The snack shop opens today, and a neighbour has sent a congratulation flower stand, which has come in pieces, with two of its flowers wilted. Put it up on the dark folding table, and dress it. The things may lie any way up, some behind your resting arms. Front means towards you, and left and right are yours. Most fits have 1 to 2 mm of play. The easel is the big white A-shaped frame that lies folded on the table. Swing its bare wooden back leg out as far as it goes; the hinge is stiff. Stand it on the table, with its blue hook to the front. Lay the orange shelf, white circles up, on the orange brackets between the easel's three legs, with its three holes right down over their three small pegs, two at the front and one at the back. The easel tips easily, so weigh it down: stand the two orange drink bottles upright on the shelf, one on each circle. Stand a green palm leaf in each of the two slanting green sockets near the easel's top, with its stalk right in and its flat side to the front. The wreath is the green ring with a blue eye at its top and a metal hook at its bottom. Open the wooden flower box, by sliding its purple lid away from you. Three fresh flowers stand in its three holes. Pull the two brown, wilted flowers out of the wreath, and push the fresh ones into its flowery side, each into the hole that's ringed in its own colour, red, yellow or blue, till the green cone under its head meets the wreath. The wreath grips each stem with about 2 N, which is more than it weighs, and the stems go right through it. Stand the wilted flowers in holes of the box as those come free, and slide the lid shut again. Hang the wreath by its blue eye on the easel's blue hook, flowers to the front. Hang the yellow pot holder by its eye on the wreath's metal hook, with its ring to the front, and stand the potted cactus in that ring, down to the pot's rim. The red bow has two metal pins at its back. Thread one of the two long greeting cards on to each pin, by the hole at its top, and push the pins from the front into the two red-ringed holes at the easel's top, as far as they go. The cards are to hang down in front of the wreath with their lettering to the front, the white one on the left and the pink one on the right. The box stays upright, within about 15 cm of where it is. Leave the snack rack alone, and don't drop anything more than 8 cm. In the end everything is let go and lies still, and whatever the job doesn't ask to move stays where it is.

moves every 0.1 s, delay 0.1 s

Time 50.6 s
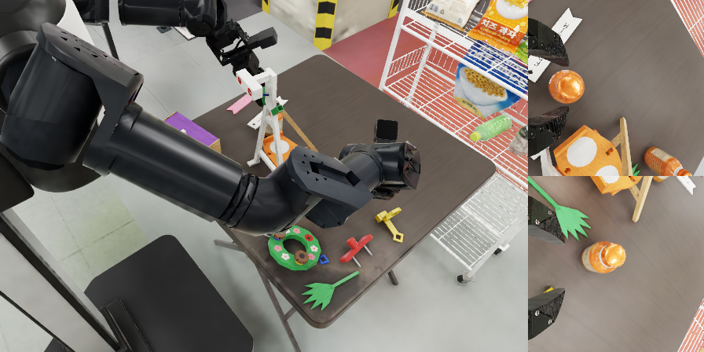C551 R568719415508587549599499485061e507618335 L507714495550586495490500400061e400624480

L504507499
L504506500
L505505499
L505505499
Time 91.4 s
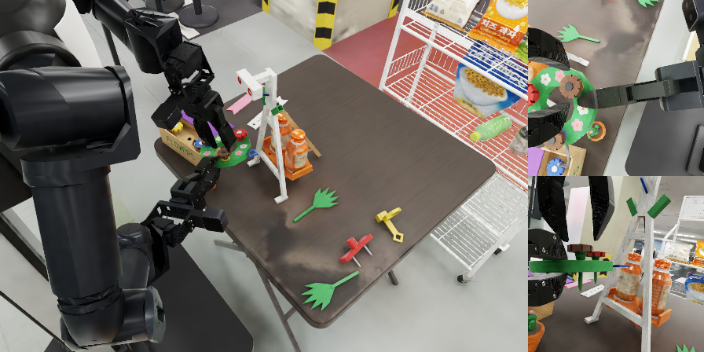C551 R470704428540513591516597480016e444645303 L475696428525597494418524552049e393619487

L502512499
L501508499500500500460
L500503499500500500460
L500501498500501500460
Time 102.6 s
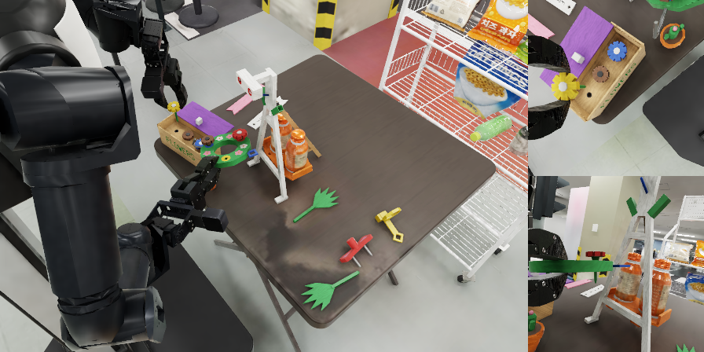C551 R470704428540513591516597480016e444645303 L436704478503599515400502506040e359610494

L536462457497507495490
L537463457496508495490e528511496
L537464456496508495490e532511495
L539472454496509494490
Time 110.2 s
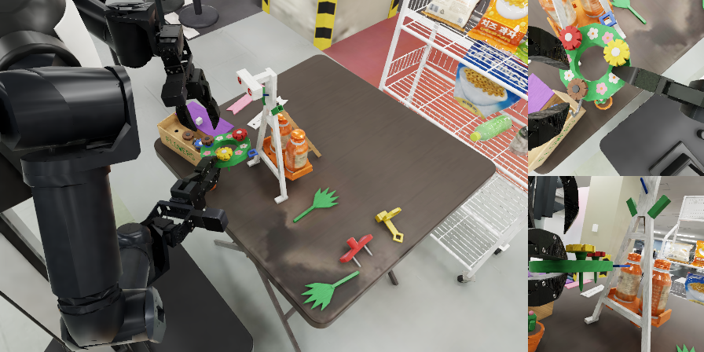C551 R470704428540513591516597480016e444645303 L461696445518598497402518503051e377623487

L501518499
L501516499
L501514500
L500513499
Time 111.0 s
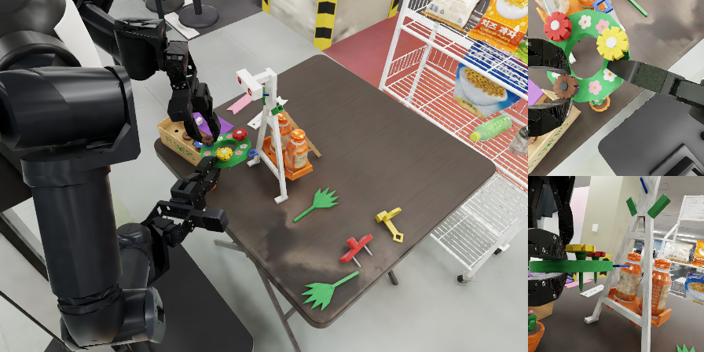C551 R470704428540513591516597480016e444645303 L463705445517598497402517503036e378626485

L498502500500500501465
L498502500500500500465
L499502500
L499502499
L498502500
L498502500
L498502500
L498501500
L498501500
L498501500
L498501500
L498501500
L499501500
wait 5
L498493501
L497484503
L497477504
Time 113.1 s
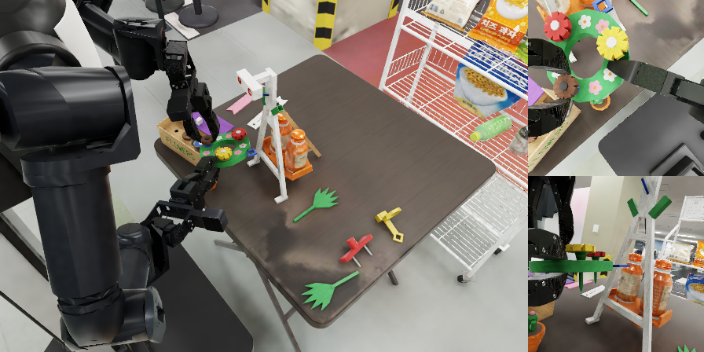C551 R469704429539512591516597480016e444645302 L462704445517599497401517503036e377626485

R503503498 L498475504
R503503498 L498475505
R503503498 L497475506
R502502499 L491485516502500501490
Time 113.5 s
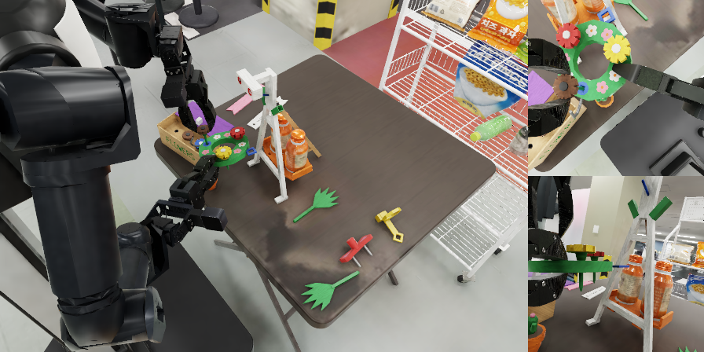C551 R470704429539512591516597480016e444645302 L460695446516599497401517503036e375622488

L485496526504500502490
R498500501 L476507538507499503490
R498500501 L470513545508499504490
R498500501 L465518548508499505490
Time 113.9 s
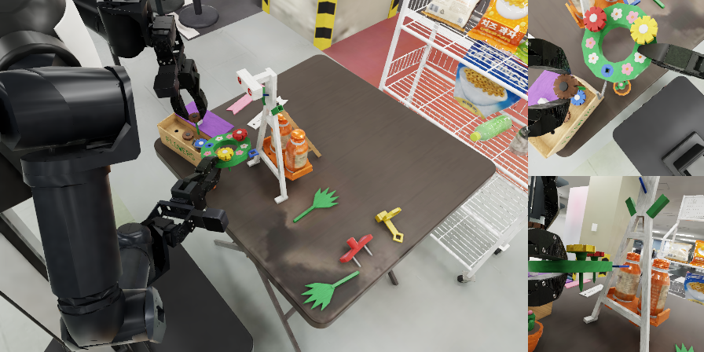C551 R471704428540513591516596479016e444645302 L452695458513599503401512504036e369618491

R498499501 L465521549507499505490
R498499501 L465523547506499505490
L466522544506498505490
L473523535505498504490
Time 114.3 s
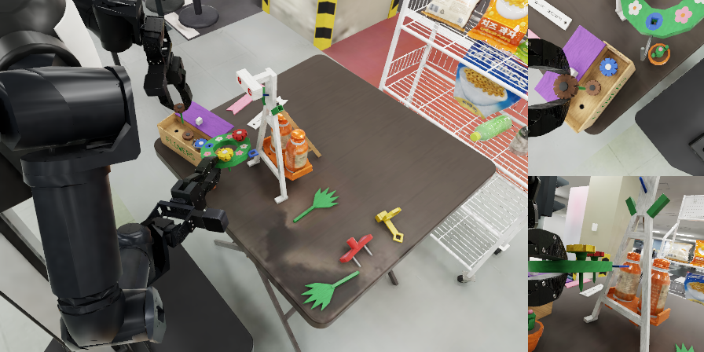C551 R471704428540513591516596479016e444645302 L440702475507599512400506504036e358612493

L479523527503499503490
L489526516
L495529509e501514493
L499525501e504515493
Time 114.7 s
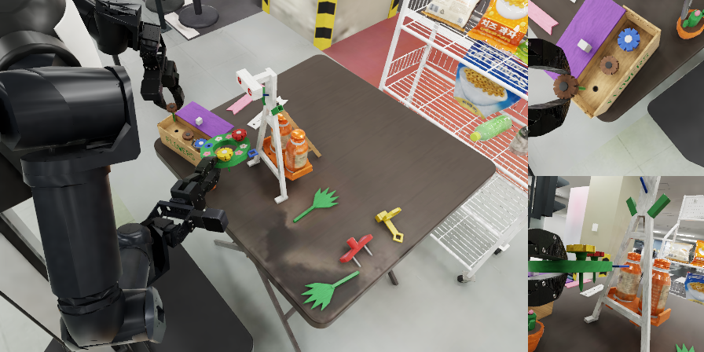C551 R470704428540513591516596479016e444645302 L430714487502599517400501502036e354611493

L501519500
L503508501
L502502500
L503499500
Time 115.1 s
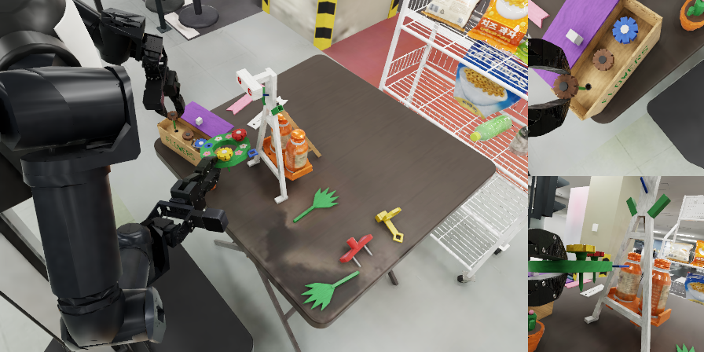C551 R470704428540513591516596479016e444645302 L430720486501599516400501502036e355615491

L503499500
L503499501
L503499501
L503499500
L503499500
L503499500
L503499500
L503499500
L502499500
L502499501
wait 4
L501499500500499499490
L500500499499498498490
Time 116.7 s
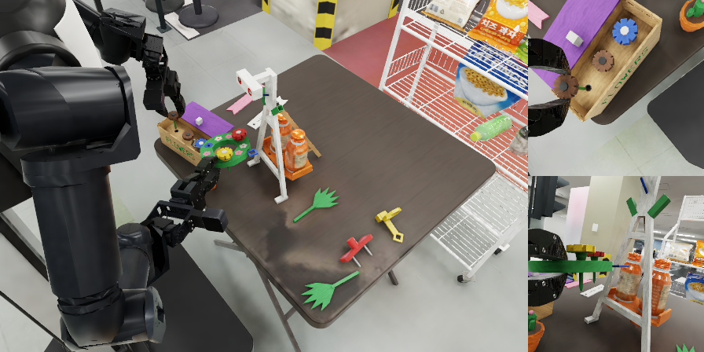C551 R470704428540513591516597479016e444645302 L430720487502599517400502502036e355615491

L499501498498498498490
L497501499498499498490
L498503500
L497506500
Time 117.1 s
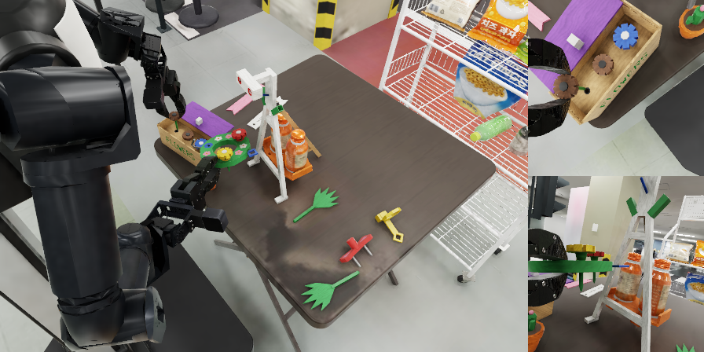C551 R470704428540513591516597479016e444645302 L431721486505599515400505500036e354614491

L498505500
L498506499
L500500500
hold
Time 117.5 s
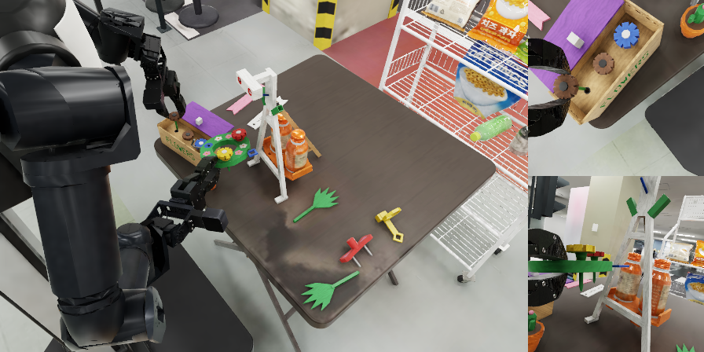C551 R470704428540513591516597479016e444645302 L431721487505599515400505500036e354615491

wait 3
L499503499
L498506499
L498506499
L498507499
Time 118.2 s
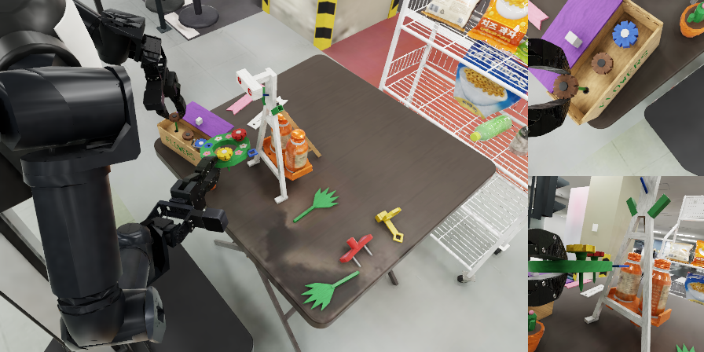C551 R470704428540513591516597479016e444645302 L431722486505599514400505500036e354615491

L499507499
L499507499
L498507499
L498507499
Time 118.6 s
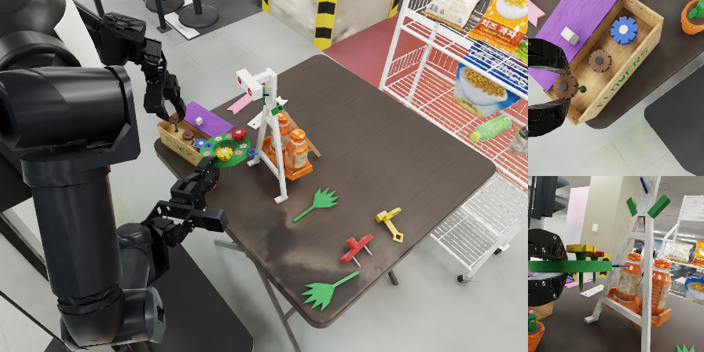C551 R470704428540513591516597479016e444645302 L431725486505599514400505500036e355616490

L498507499
L499507499
L499508499
L499507500
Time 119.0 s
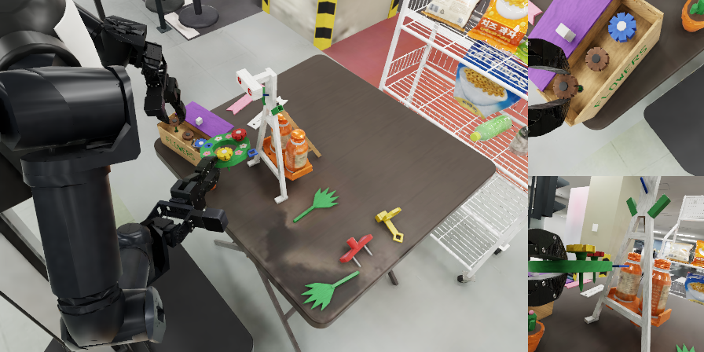C551 R470704428540513591516597479016e444645302 L430727486505599514400505500036e355617490

L499507499
L499507499
L499506499
L499503500
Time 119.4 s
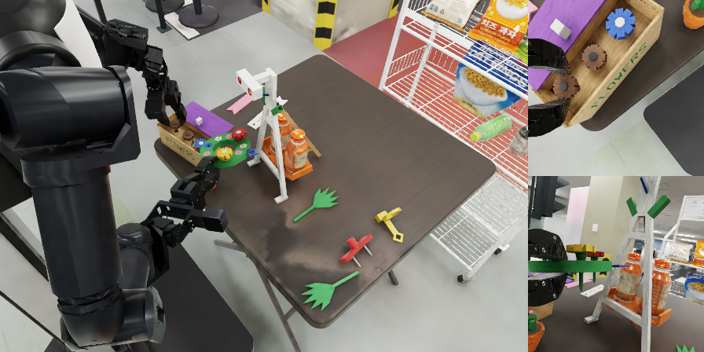C551 R470704428540513591516597479016e444645302 L430730486505599514400505500036e356618489

hold
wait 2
L499501499501500500514
L499500500501500500509
L500500498500500500508
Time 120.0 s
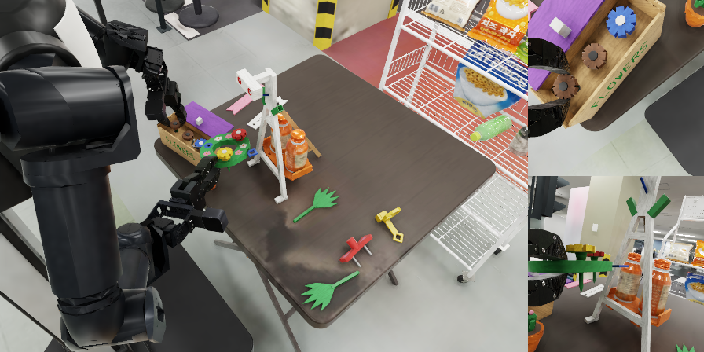C551 R470704428540513591516597479016e444645302 L430730486505599515400505500039e356618489

L500499499
L499487497
L499475496
L505465493500499500505
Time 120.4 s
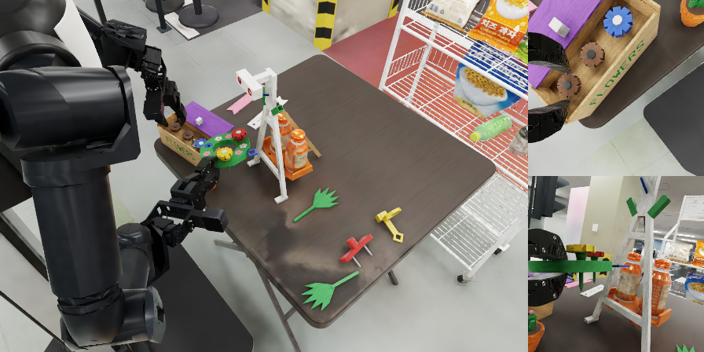C551 R470704428540513591516597479016e444645302 L429727485504599515400504500044e356618490

L510462489501498500505
L528477476501495500500
L540494467501492501500
L546504460500492501500
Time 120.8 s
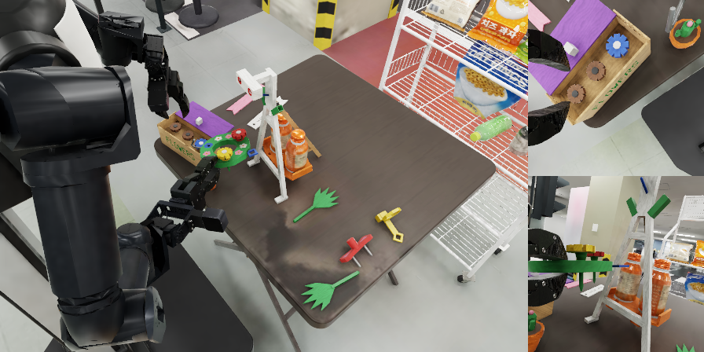C551 R470704428540513591516597479016e444645302 L436717478502599517400503494048e360619489

L541506466501492502500
L531511477501494502500
L522516485501496501500
L508519497501497501500
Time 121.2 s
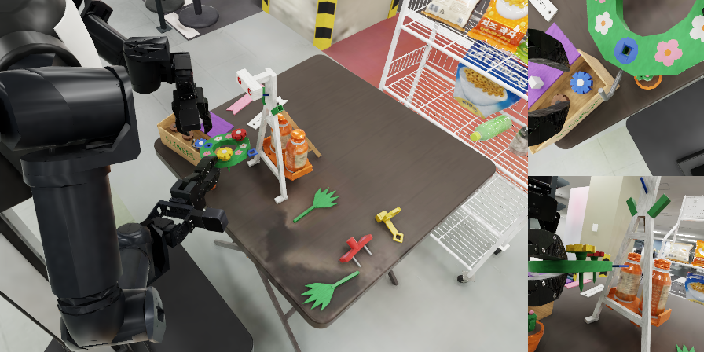C551 R470704428540513591516597479016e444645302 L451720466498599517401501484048e378630482

L502518500
L497511503
L499503500
hold
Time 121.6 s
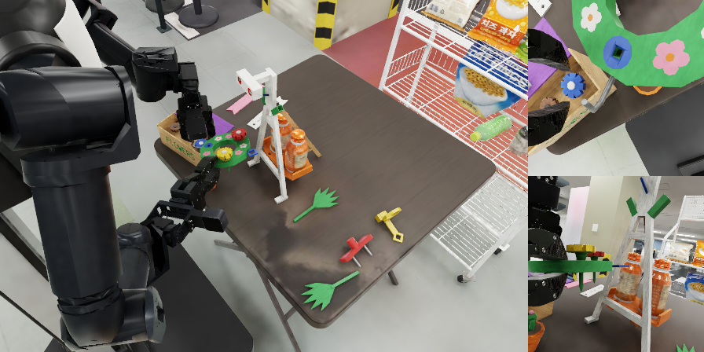C551 R470704428540513591516597479016e444645302 L452726466497598518401500483048e380632479

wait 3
L500503501
L500507502
L499507501
L499506501
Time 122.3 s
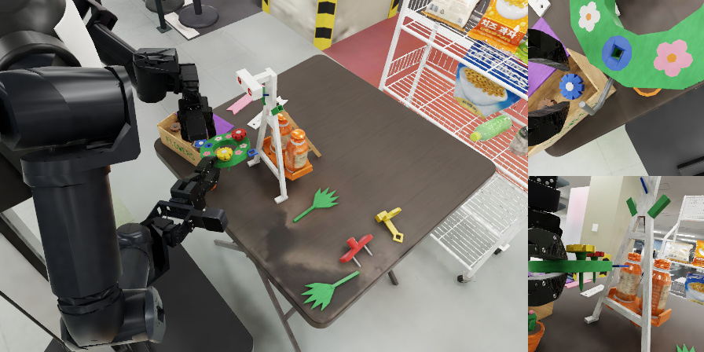C551 R470704428540513591516597479016e444645302 L452727466497598518401500483048e380633479

L500507501
L499508502
L499508501
L499508501
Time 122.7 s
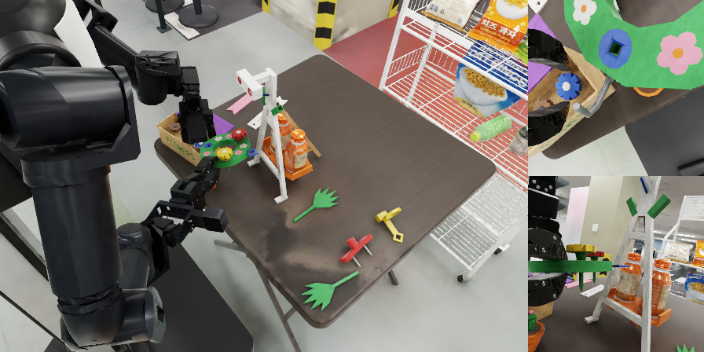C551 R470704428540513591516597479016e444645302 L452730466497598518401500483048e381633478

L500508501
L500505501
L500502500
L500502499500500500460
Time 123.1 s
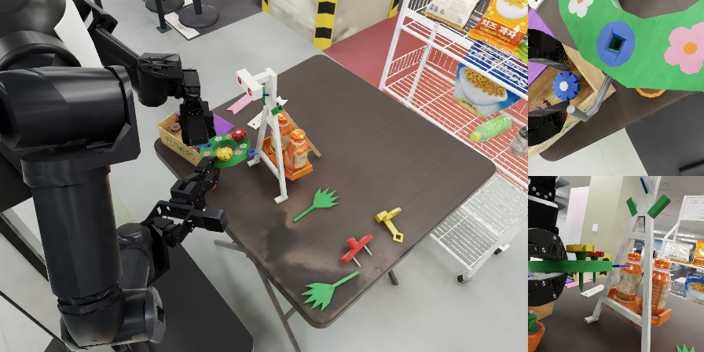C551 R470704428540513591516597479016e444645302 L452732467497598518402500482048e381634477

L500502499500500500460
L499501499500500500460
L499501500500500500462
L499501500500500500462
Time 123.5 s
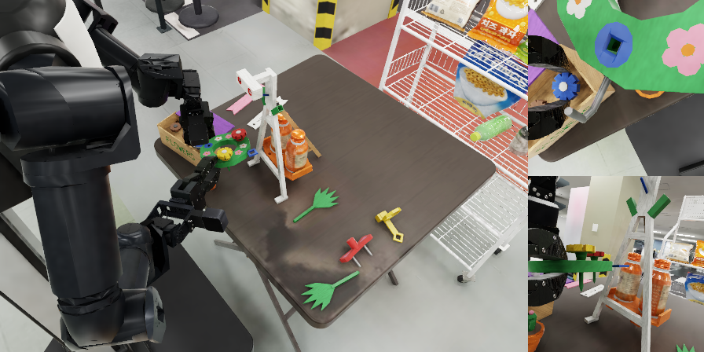C551 R470704428540513591516597479016e444645302 L452732467497598518402501482040e381634477

L499501500500500500462
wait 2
L499488499
L499475499
L501462501
L501457501
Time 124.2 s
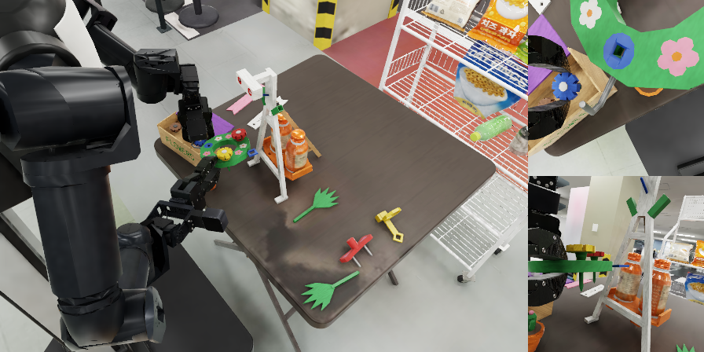C551 R470704428540513591516597479016e444645302 L452725466497598518402500482040e380632479

L503455498499501499490
L505455494498501498490
L511453483495501494490
L516451472492501491490
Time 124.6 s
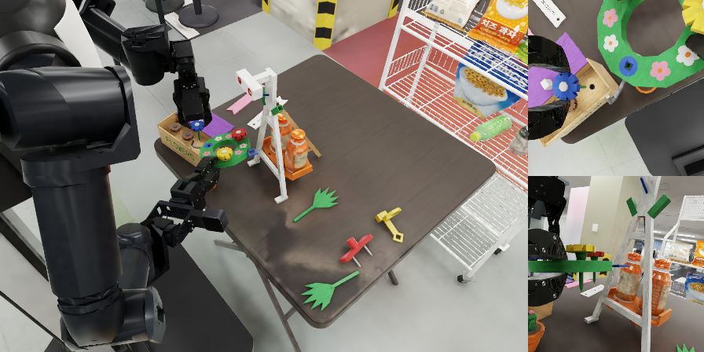C551 R470704428540513591516597479016e444645302 L453708464499599515401501483040e379627484

L515454468490502491490
L513456469491502491490e502487510
L509473475493502493490e503489508
L507488479494503495490
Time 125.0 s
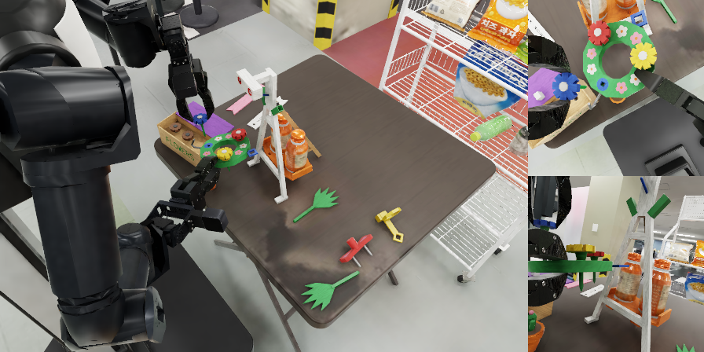C551 R470704428540513591516597479016e444645302 L459691451511599502402512484040e379624487

L502505488497501499490
L502511495
L501509498
L499504500
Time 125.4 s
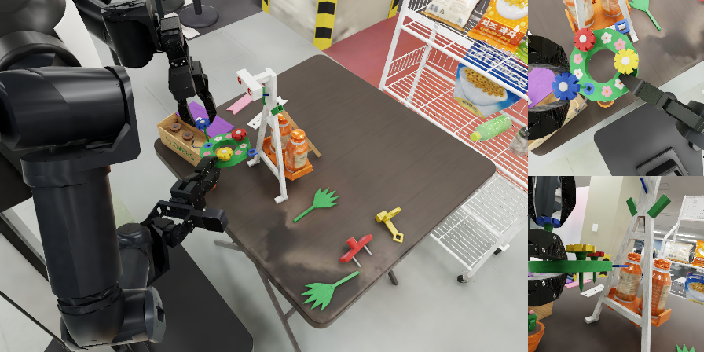C551 R470704428540513591516597479016e444645302 L460691447514599498402514485040e380624487

hold
hold
L499502500500499501490
L499503499499498501490
L499505498
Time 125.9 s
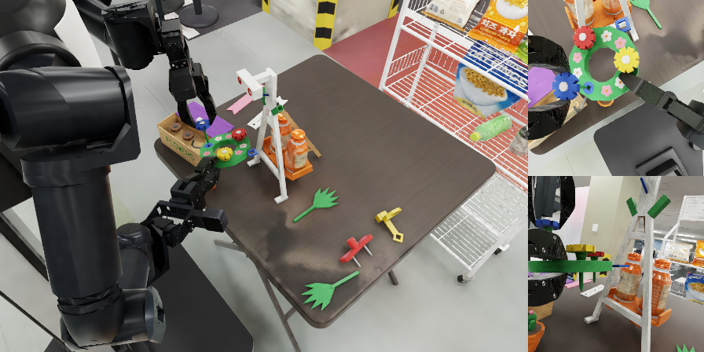C551 R470704428540513591516597479016e444645302 L460692447513599498402513484040e380625486

L501507499
L501505499
L500505499e505497502
L501506498e505497502
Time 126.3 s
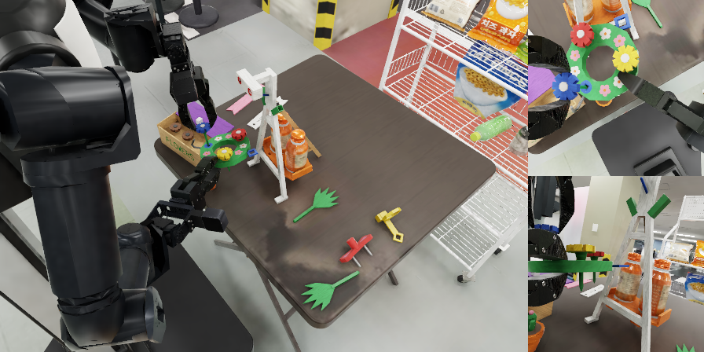C551 R470704428540513591516597479016e444645302 L460694446513599498402513483040e380626485

L501505500
L501506499
L501507499
L500506498
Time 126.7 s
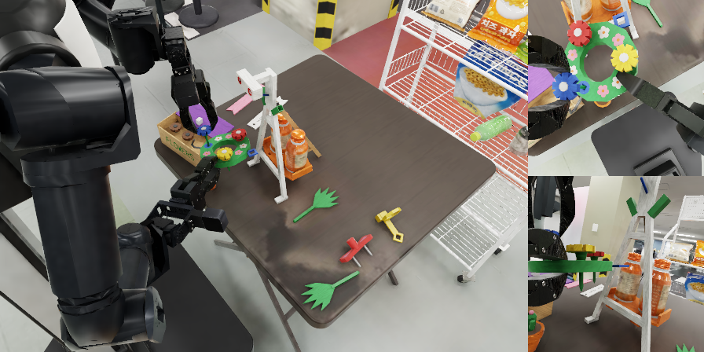C551 R470704428540513591516597479016e444645302 L461697446513599497402513483040e381625486

L500506499
L500508499
L500507499
L500506499
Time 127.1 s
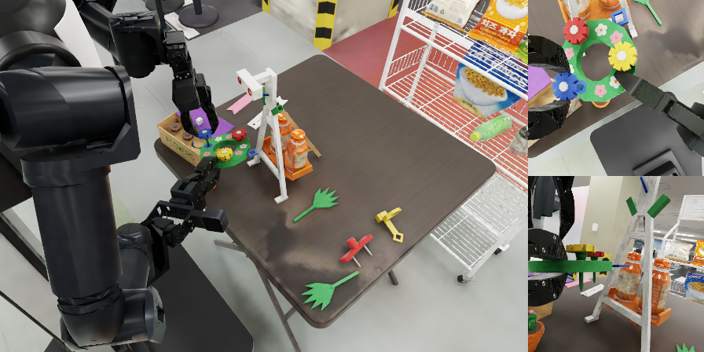C551 R470704428540513591516596479016e444645302 L461699445513599497402513483040e381626485

L501507499
L500507499
L500507499
L500508499
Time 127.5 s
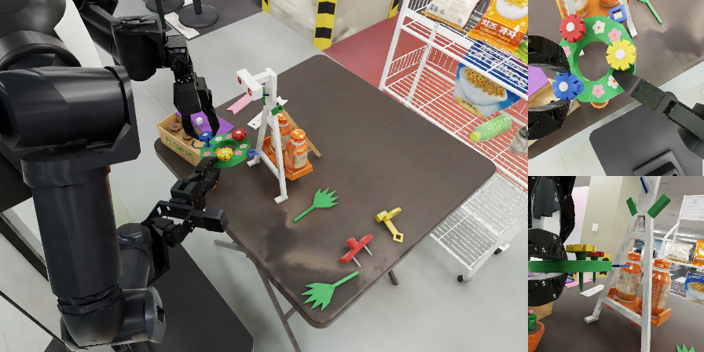C551 R470704428540513591516596479016e444645302 L461701445513599497402513483040e381627484

L500507499
L500507499
L500507499
L500506499
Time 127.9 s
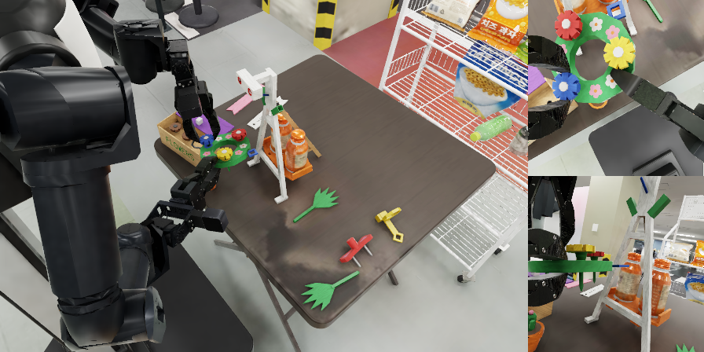C551 R470704428540513591516596479016e444645302 L462704444513599497402513483040e381628483

L500503500
hold
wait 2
L499501500501500500514
L499501500501500500514
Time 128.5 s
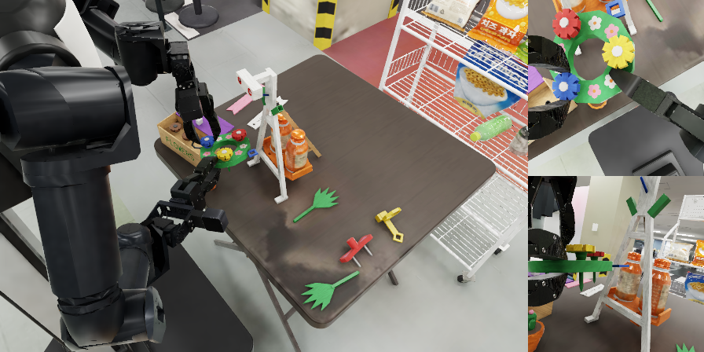C551 R470704428540513591516596479016e444645302 L462705444513599498402513483040e382628483

L499500500500500501512
R501502499 L500498500500500500507
R501502499 L500485501
L498472501
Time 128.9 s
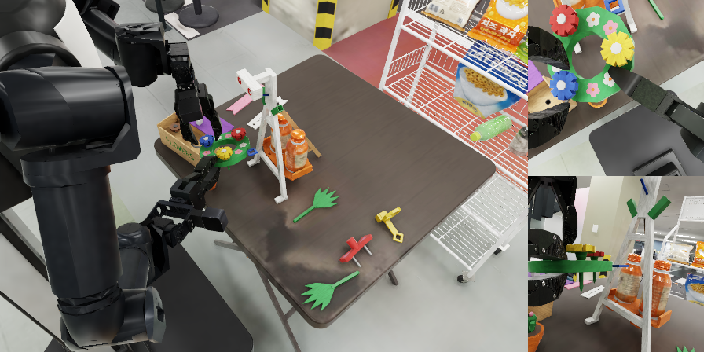C551 R470704429540512591516597480016e444645302 L461704444512599498402512483052e382628483

L495467511500505500484
L493469519499510501484
L492491537498517503487
L492512546498524504494
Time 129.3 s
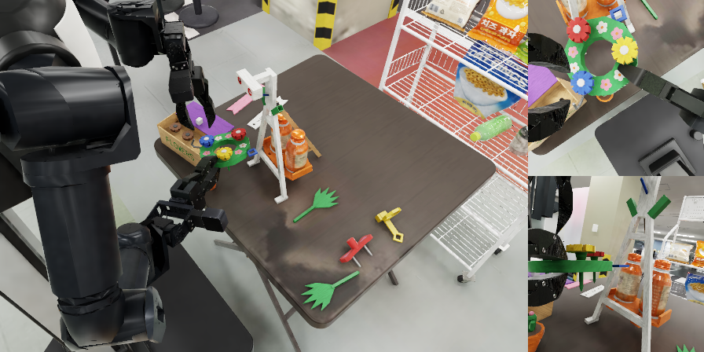C551 R470704428540512591516597480016e444645302 L459694448510599495401510496041e378621489

L489523556498524505500
L491522554498525505500
L491522555498525505500
L490524553498524505500
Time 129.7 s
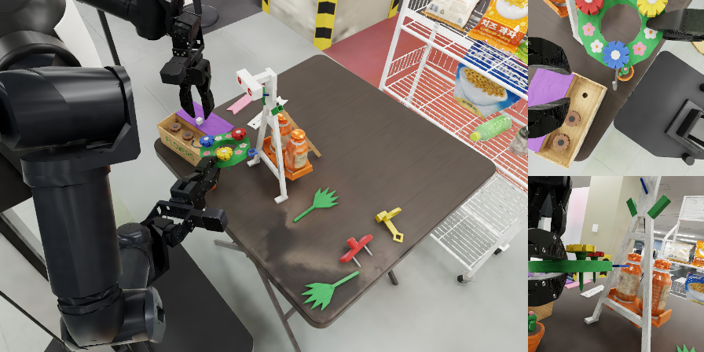C551 R470704428540512591516597480016e444645302 L454703467500599488406504533037e375613494

L492521546499521504500
L493517540499518504500
L495512529500513503500
L497508522500509502500
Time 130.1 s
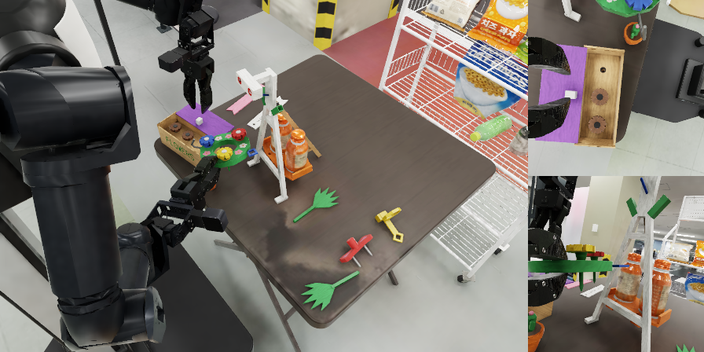C551 R470704428540513591516597480016e444645302 L451711483491599486420501560037e384611494

L499504510500505501500
L500500505
hold
hold
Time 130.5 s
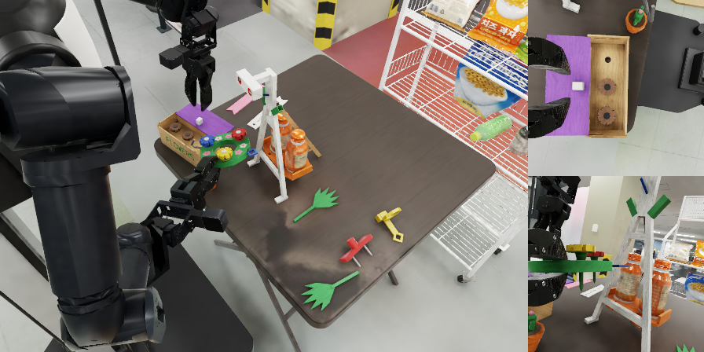C551 R470704428540513591516597480016e444645302 L450713487489599487423500564037e389610493

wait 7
L499512498
L498525496
L496528494500501500500
L496523495
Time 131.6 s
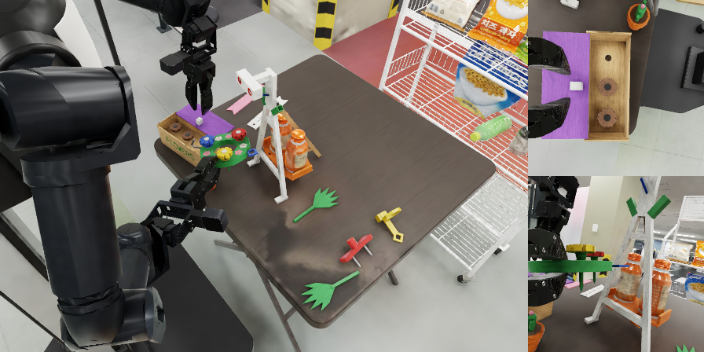C551 R470704428540513591516597480016e444645302 L450718487489599488424500565037e390612492

L497518496
L497517496
L499510497499500501463
L500504498499500501463
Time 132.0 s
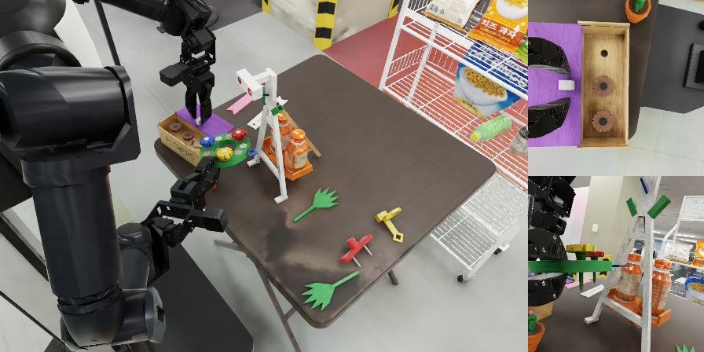C551 R470704428540513591516597480016e444645302 L449725486489599488424500565034e391615490

L501501498500500500471
L500501500500500500487
L500501499500500500487
L499501500500500500487
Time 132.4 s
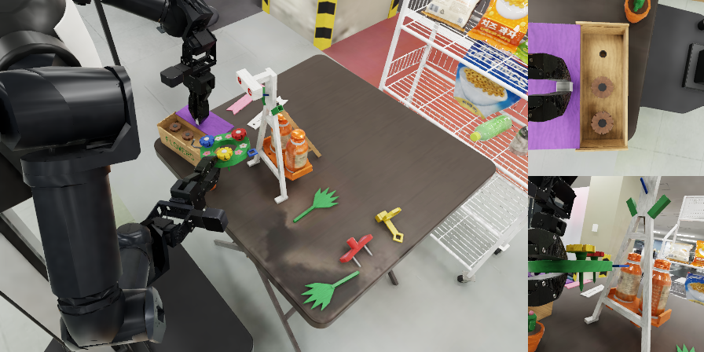C551 R470704428540513591516597480016e444645302 L449726485489599487424500565014e392615490

L493501492
L487501484
L481501478
L481500477
L481500477
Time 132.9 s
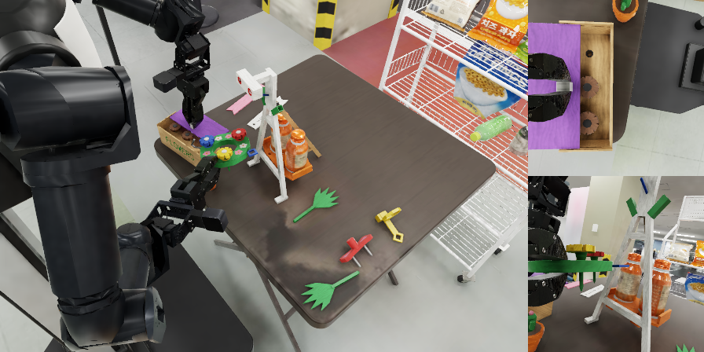C551 R470704428540513591516597480016e444645302 L444726480489599488424500565014e385616491

L481500478
L484500482
L488500486
L494500493
